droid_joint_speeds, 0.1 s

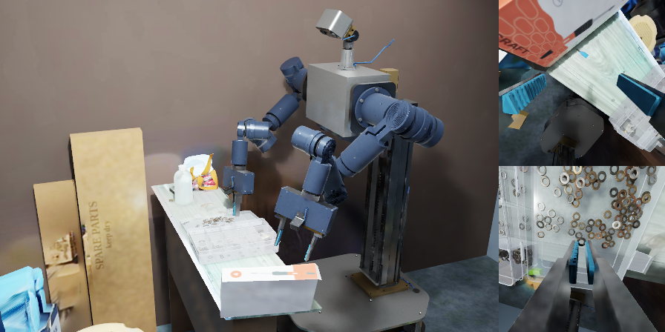R joints 148 -109 22 64 44 -90 -116, 406 -26 49, 12 17 -98, 15 -98 -15, 9. L joints -117 -120 84 -127 39 128 -13, 390 426 132, 30 -1 -95, 62 -75 20, 92. Camera 952 1616 860, -32 -88 -34, -94 34 0

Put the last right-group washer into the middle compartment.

[-0.09, -0.08, -0.25, 0.33, -0.63, 0.01, 0.71, 0.93, 0.00, 0.00, 0.00, 0.00, 0.00, 0.00, 0.00, 0.00]
